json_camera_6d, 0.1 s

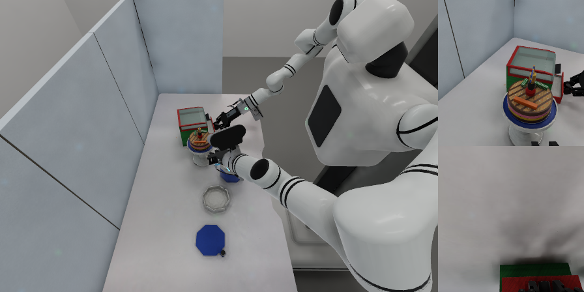R -14 -99 961, -80 50 34, 21 75 -63, 23. L -17 27 697, -37 -11 92, 87 -38 31, 16. Camera 730, 0 -64 -77
{"right": {"position": [-0.014, -0.099, 0.961], "rotation": [0.567, 0.427, 0.704, 0.210, 0.752, -0.625], "gripper": 0.023}, "left": {"position": [-0.017, 0.027, 0.697], "rotation": [-0.313, -0.920, -0.237, 0.873, -0.377, 0.309], "gripper": 0.016}}

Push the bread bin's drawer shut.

{"right": {"position": [-0.029, -0.099, 0.957], "rotation": [0.560, 0.429, 0.709, 0.210, 0.754, -0.622], "gripper": 0.024}, "left": {"position": [-0.017, 0.027, 0.697], "rotation": [-0.313, -0.920, -0.237, 0.873, -0.377, 0.309], "gripper": 0.015}}
